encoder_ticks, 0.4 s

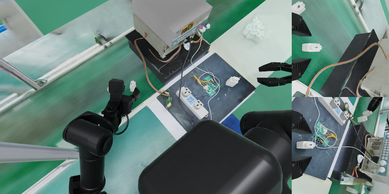R joints 69 -17 -75 -103 -37 -1 85, 92 -574 149, 69 39 -61, 49 -87 0, 50. L joints -24 12 -33 -126 43 87 15, 420 -94 83, 48 -53 -70, -75 -67 0, 49. Camera 145 29 776, 27 -22 -94, -63 -78 0
2836,1856,1191,875,1632,2040,3010,50,1780,2187,1674,612,2532,3032,2222,49

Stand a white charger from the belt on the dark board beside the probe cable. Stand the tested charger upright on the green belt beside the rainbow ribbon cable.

2852,1854,1189,881,1619,2029,3011,50,1778,2193,1683,606,2579,3037,2258,50
